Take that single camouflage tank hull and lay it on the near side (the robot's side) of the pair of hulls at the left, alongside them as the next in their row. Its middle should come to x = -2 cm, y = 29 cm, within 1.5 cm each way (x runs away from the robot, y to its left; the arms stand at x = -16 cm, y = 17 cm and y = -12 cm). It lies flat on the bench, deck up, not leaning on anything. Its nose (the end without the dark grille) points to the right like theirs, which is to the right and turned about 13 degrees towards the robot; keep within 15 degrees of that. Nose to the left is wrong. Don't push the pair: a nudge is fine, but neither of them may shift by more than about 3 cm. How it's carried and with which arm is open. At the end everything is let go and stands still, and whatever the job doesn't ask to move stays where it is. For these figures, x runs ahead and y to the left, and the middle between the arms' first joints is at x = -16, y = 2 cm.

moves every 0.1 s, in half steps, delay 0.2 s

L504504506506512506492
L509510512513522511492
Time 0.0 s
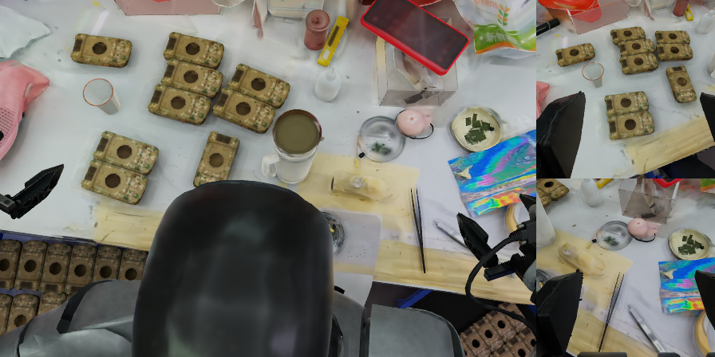C575 R569646281475559577596502529080e563642214 L430626292541554574589495455080e416626228

L515518521525542523500
L526524527532556532500
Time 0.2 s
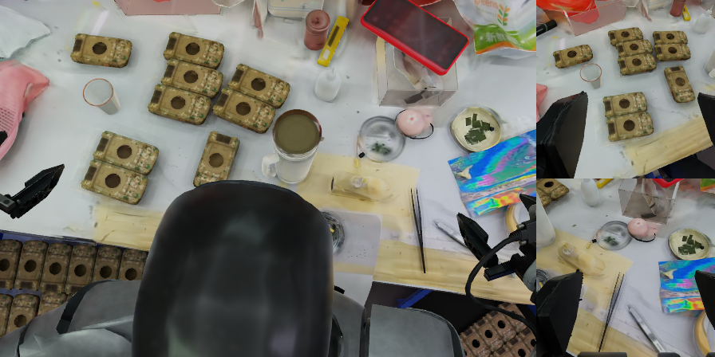C575 R569646281475559577596502529080e563642214 L431627292543553573587496451075e417627228

L534528530540566540500
L536532528544566541500
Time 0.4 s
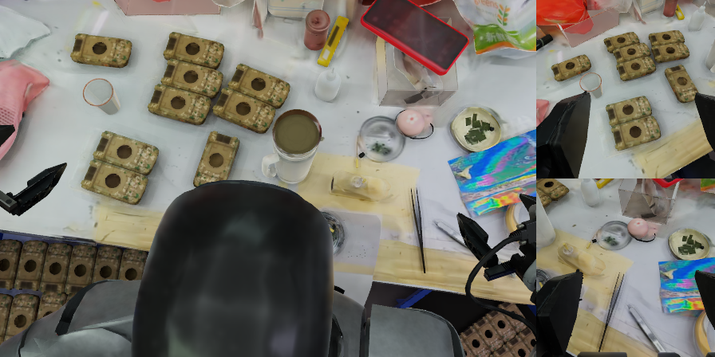C575 R569646281475559577596502529080e563642214 L432628294549550571581505441072e418629226

L537536524547566543500
L541540522547564545500
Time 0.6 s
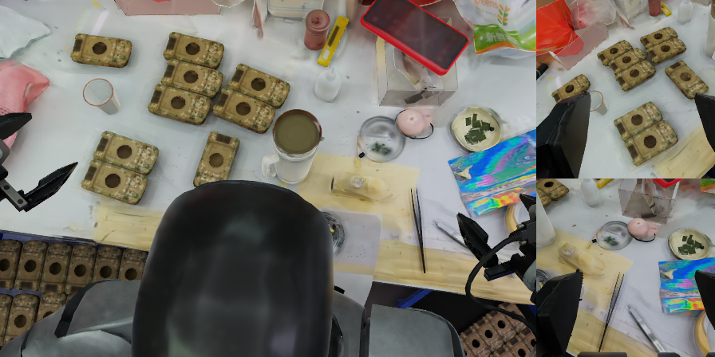C575 R569646281475559577596502529080e563642214 L436630297557547567567521428072e418632227

L545542519549562547500
L547544515549562549500e498514528
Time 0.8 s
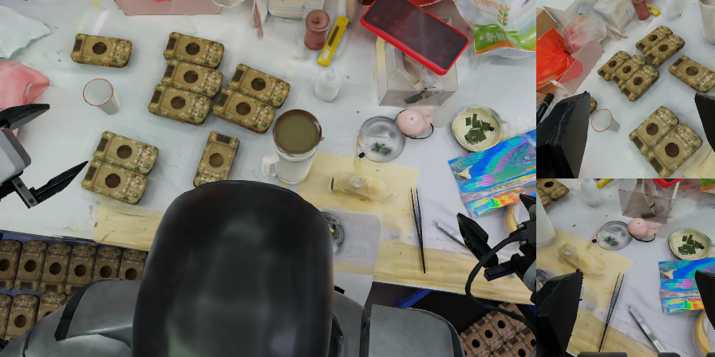C575 R569646281475559577596502529080e563642214 L439632299564544562549539422072e419636229

L551546511547560551500e496504530
L553546509547560553500
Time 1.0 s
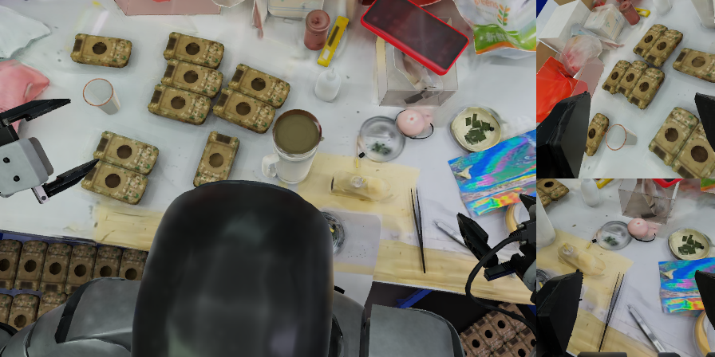C575 R569646281475559577596502529080e563642214 L443636301569544557529556422072e419638232

L556546507545558555500
L556548505542558560500
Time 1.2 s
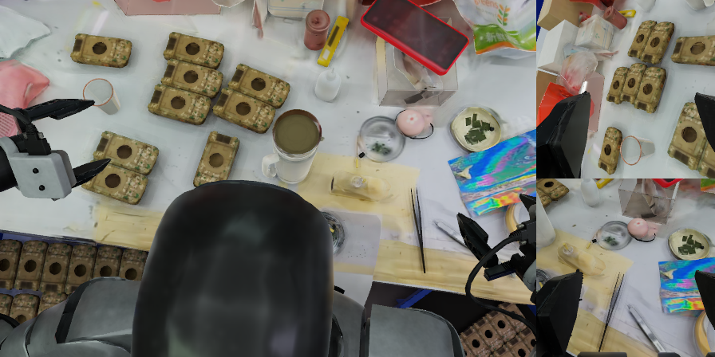C575 R569646281475559577596502529080e563642214 L447640302572548551506569428072e419639235

L556552501536558562500
L556554499532558564500
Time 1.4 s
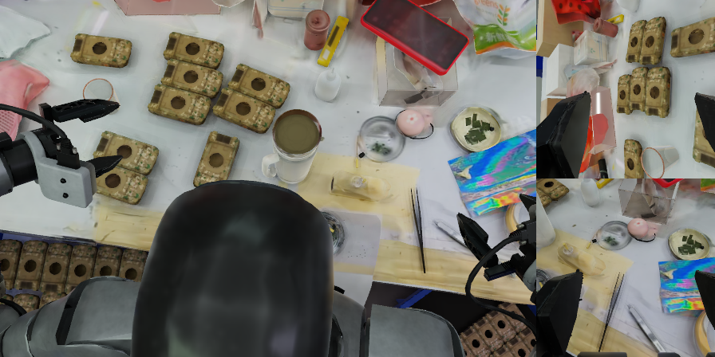C575 R569646281475559577596502529080e563642214 L452643303571553546483577439072e418640239

L554556499524558567500
L554558497520558569500e492464563
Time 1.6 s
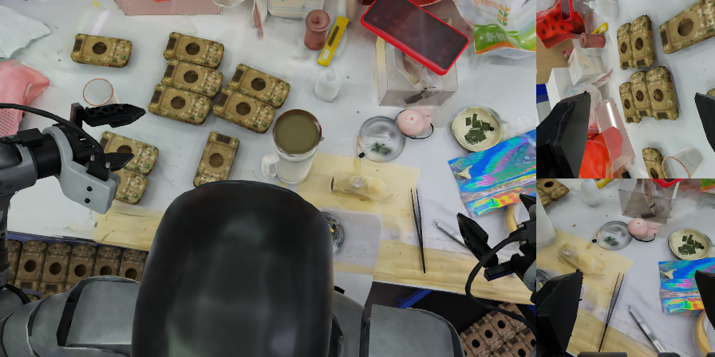C575 R569646281475559577596502529080e563642214 L457648303568561540459578452072e418640244

L550560495512556569500e494452572
L548562491506556570500
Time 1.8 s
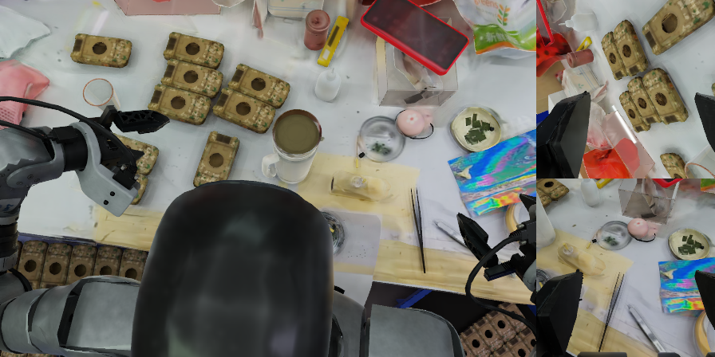C575 R569646281475559577596502529080e563642214 L462652304561571534437570466072e418638249

L548562493498556570500
L541570490492554573500
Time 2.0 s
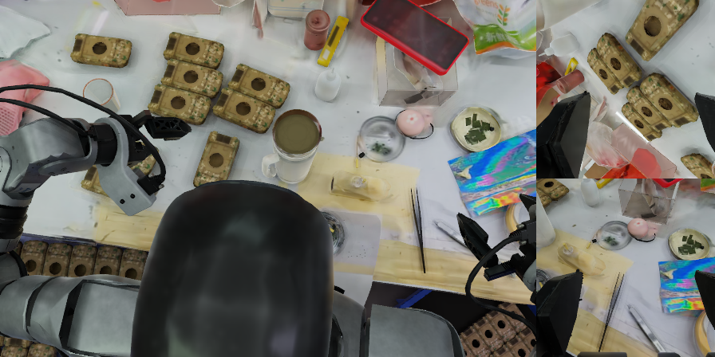C575 R569646281475559577596502529080e563642214 L466657304550582529419556482072e417634257

L535576486484552571500
L527576488482550569500e576502596
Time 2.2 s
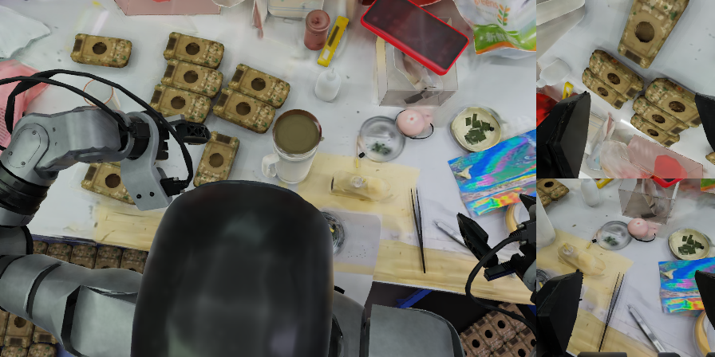C575 R569646281475559577596502529080e563642214 L472661304537590523408539498072e420632266

L518554495485540553500e562488572
L506540498490530541500
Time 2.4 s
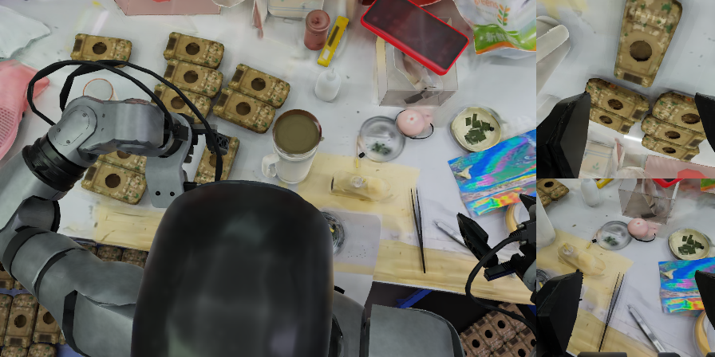C575 R569646281475559577596502529080e563642214 L476667303522596514403521512072e426633275

L500524496493516522500
L500506502501508510500
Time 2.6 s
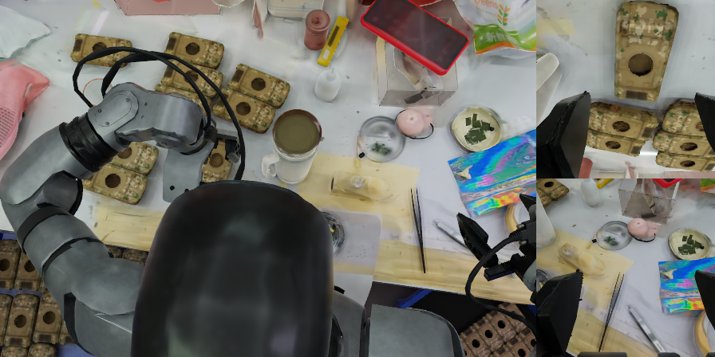C575 R569646281475559577596502529080e563642214 L478672303508599508403506522072e432633282

L498494506
L504490508506502500500
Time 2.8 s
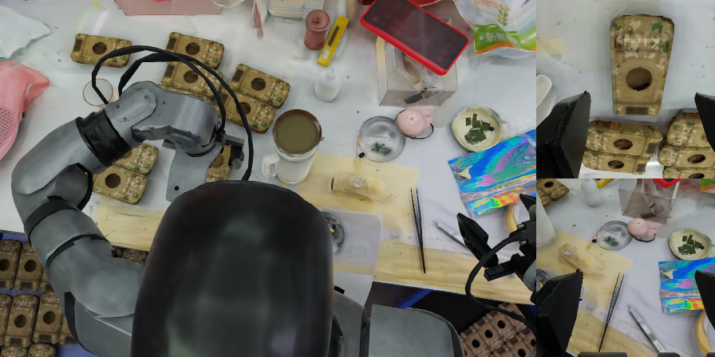C575 R569646281475559577596502529080e563642214 L477675302502600504404501526072e434633284

L504488508506502498500
L504488508506504498500
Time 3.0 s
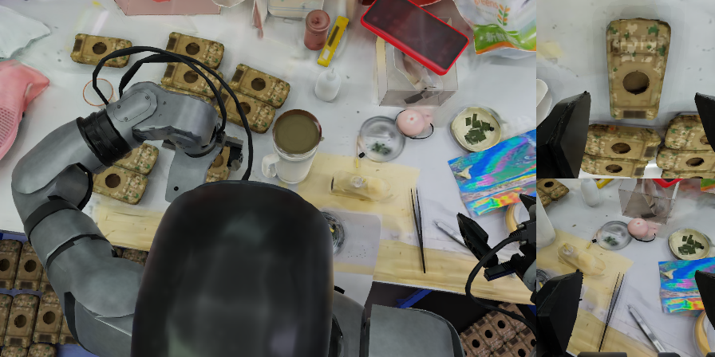C575 R569646281475559577596502529080e563642214 L477675302501600503404500526072e434633284

L504490506
L504494504
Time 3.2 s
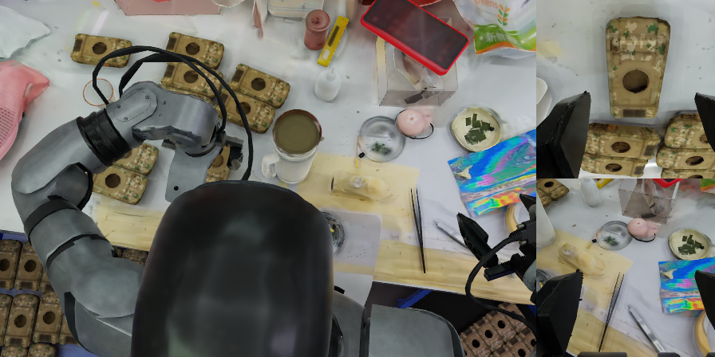C575 R569646281475559577596502529080e563642214 L477675302501600504404500526072e434633284

L502496502
hold
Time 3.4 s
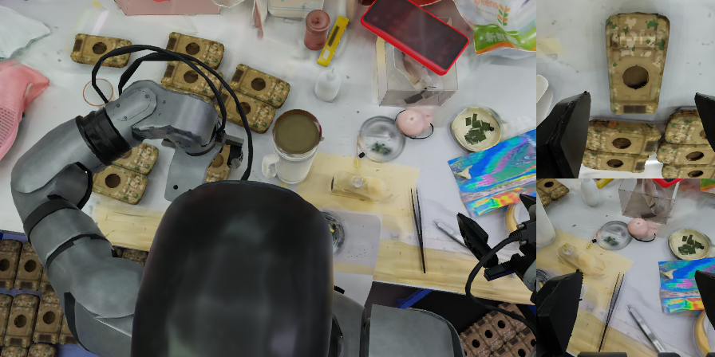C575 R569646281475559577596502529080e563642214 L477674302501600505404500527072e434632284

hold
hold
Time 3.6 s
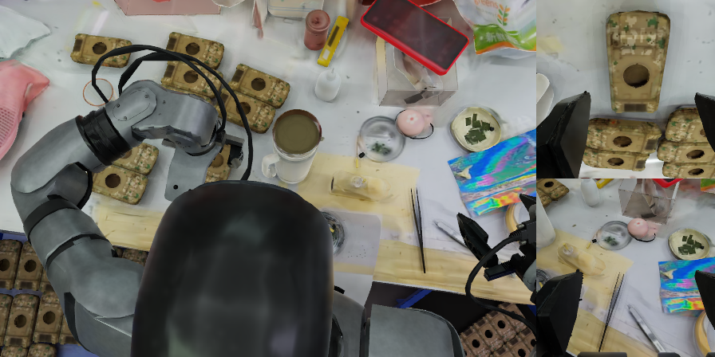C575 R569646281475559577596502529080e563642214 L477674303502600506404500528072e434632284

hold
L504520502
L506538504
L504552504
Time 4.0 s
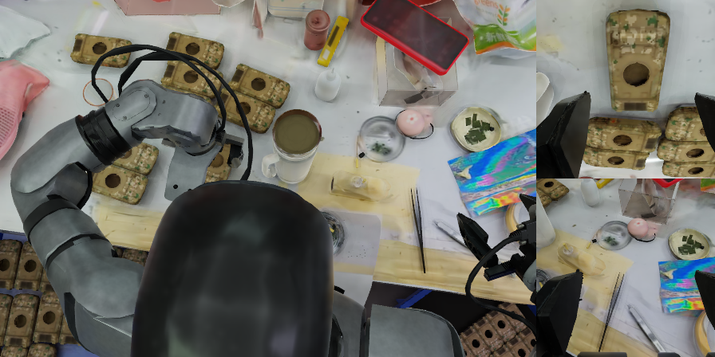C575 R569646281475559577596502529080e563642214 L478674303502600506404500528072e434633284

L500554504e504506500
L498548502e502496502
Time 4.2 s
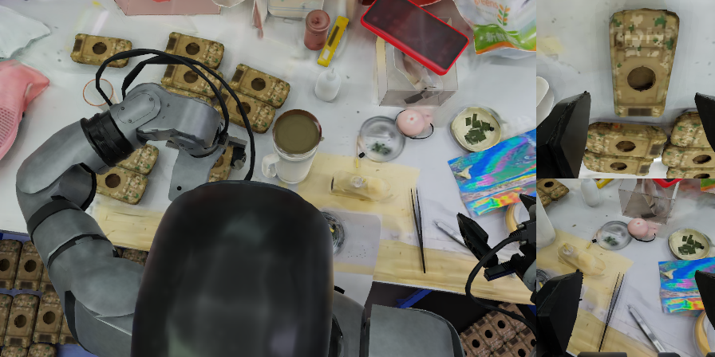C575 R569646281475559577596502529080e563642214 L478677303503600506404501528072e435634284

L496540500
L496528496
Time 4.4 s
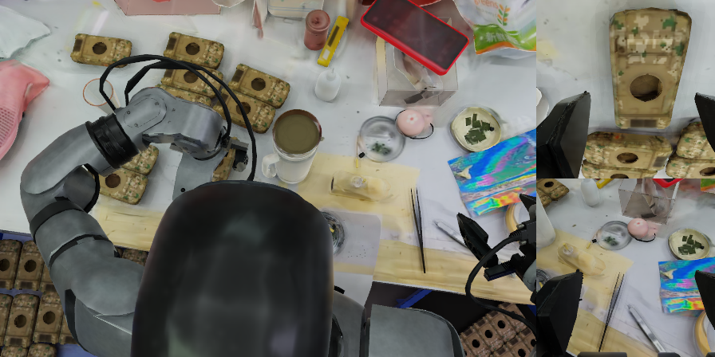C575 R569646281475559577596502529080e563642214 L479682303503600507404501529072e436635284

L498518498
L500512496498500502466
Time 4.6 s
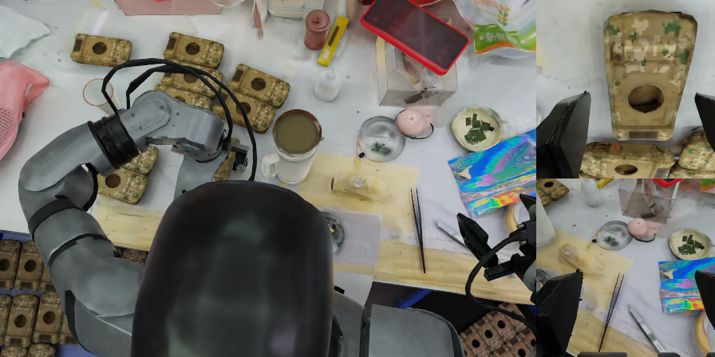C575 R569646281475559577596502529080e563642214 L479684304502600507404500529072e436635284

L498510496498500502466e500488506
L498508496498498502480e498486506
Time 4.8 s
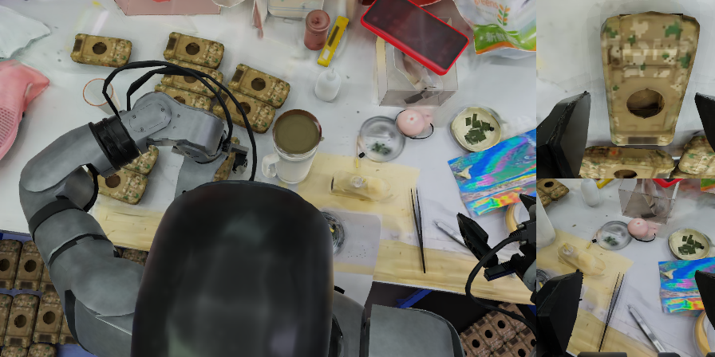C575 R569646281475559577596502529080e563642214 L479685304502600507404500529066e436635284

L498508494496498502488
L502494492496500500489
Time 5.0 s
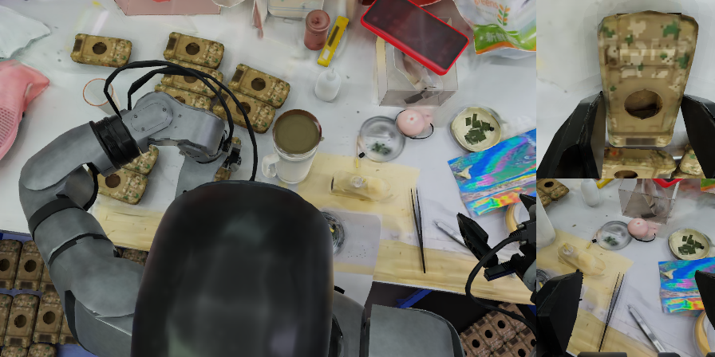C575 R569646281475559577596502529080e563642214 L478686304502600507404500529050e436634284

L500480492496500500489
L500458492
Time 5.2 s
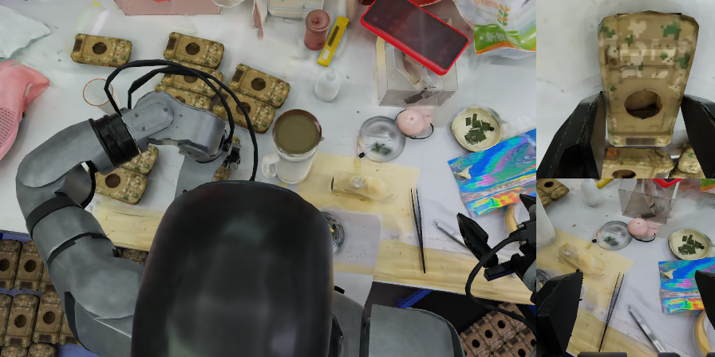C575 R569646281475559577596502529080e563642214 L478686304501600508404499528050e436633285

L502444496
L504450496
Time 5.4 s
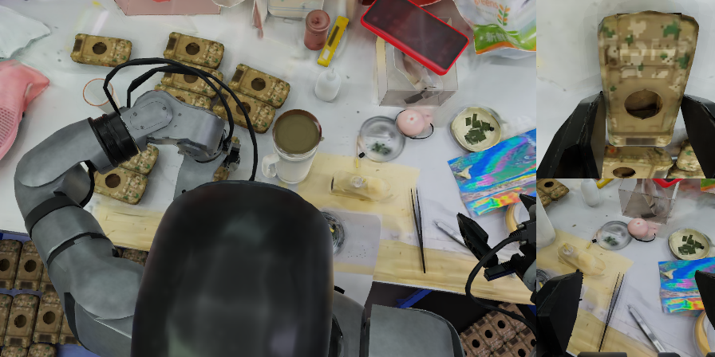C575 R569646281475559577596502529080e563642214 L478684304501600507404499529050e435632285

L504462496e494458506
L502478496e496466504
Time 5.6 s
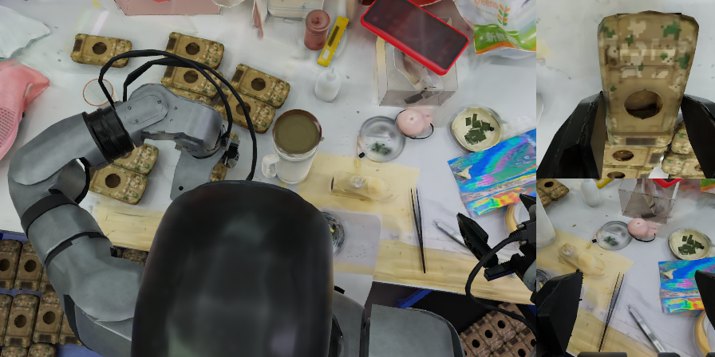C575 R569646281475559577596502529080e563642214 L478679304501600507404499529050e435629285

L502494492
L501506488494498498490
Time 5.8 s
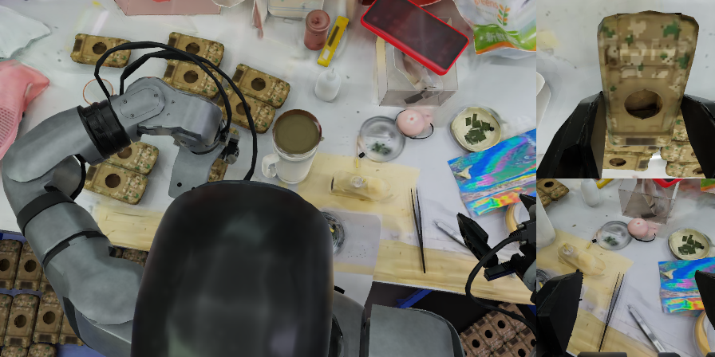C575 R569646281475559577596502529080e563642214 L478675304501600508404499529050e435626286

L502502494
L502500496
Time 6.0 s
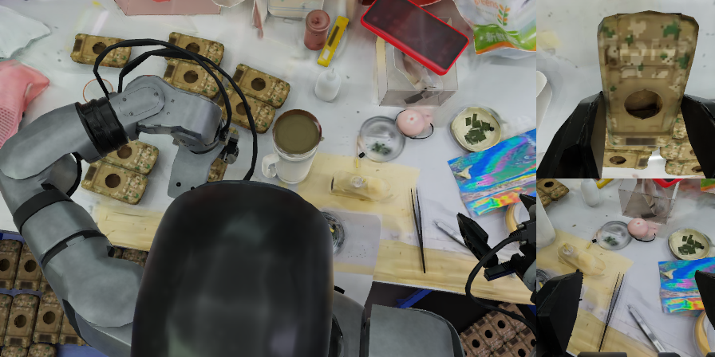C575 R569646281475559577596502529080e563642214 L478675304501600507404499529050e434625286

hold
hold
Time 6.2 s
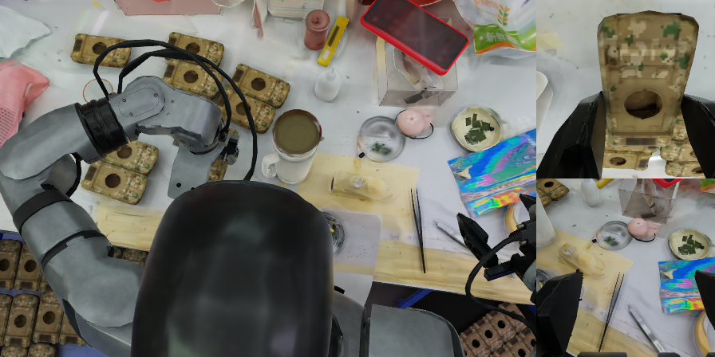C575 R569646281475559577596502529080e563642214 L478675304501600507404499529050e434625286

hold
hold
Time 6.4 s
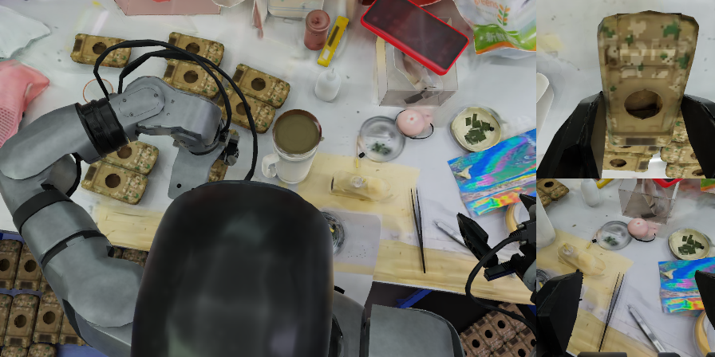C575 R569646281475559577596502529080e563642214 L478675303501600506404500528050e434625286

hold
L486496493500488500490
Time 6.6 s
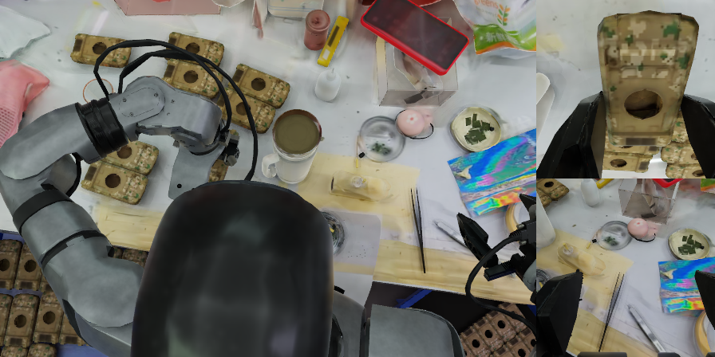C575 R569646281475559577596502529080e563642214 L478675303502600506404500528050e434625286

L473492486500474500490
L452488471500452500490
L442484461500438498490
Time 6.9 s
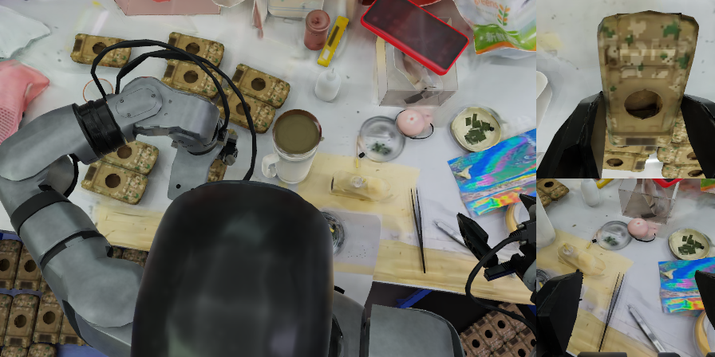C575 R569646281475559577596502529080e563642214 L477675303501600506403500524050e433624285

L433486454502428498490
L433488452502424498490
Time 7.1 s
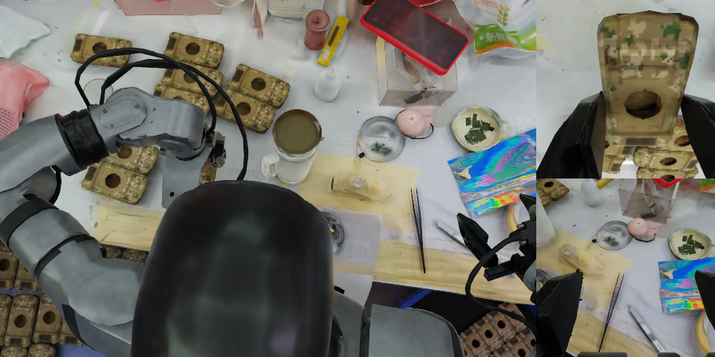C575 R569646281475559577596502529080e563642214 L472674300500600506400499508050e428623281

L435492450502424498490
L433494452502422498490
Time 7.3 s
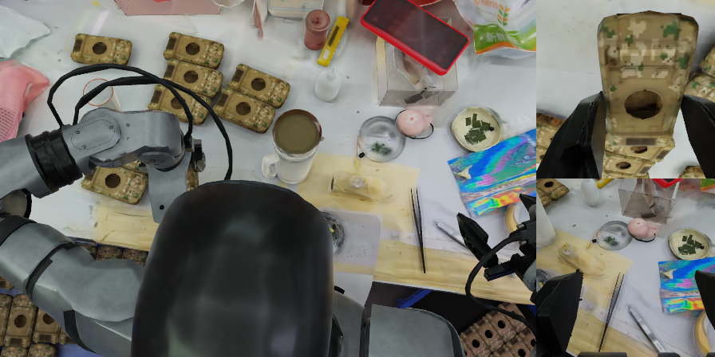C575 R569646281475559577596502529080e563642214 L465673297497600506401498484050e422620274

L431500452502422498490
L427506454500422498490
